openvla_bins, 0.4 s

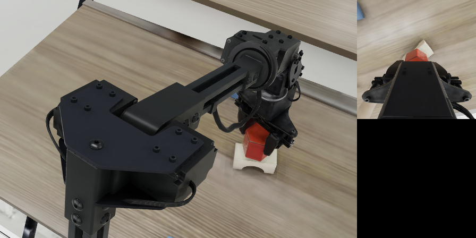R 113 23 628, 0 61 79, 65 60 -47, 37. Camera 583, 0 -61 -79

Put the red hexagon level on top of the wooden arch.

128 132 133 128 128 128 129
